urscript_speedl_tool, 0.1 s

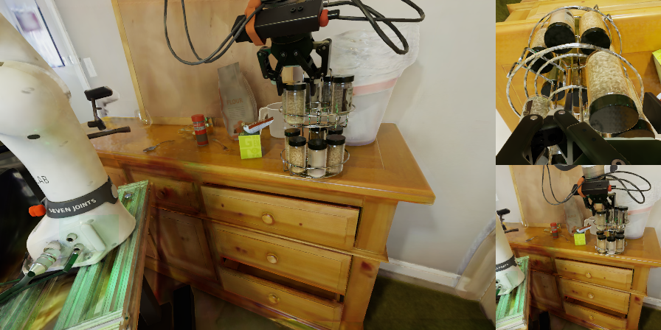R 102 81 492, 17 93 32, -87 -1 49, 70. Camera 300, -4 46 89, 100 10 0

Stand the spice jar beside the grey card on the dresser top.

speedl(in_tool([0.003, -0.004, -0.003, 0.00, 0.00, 0.00]), a=5)
rq_move(50)
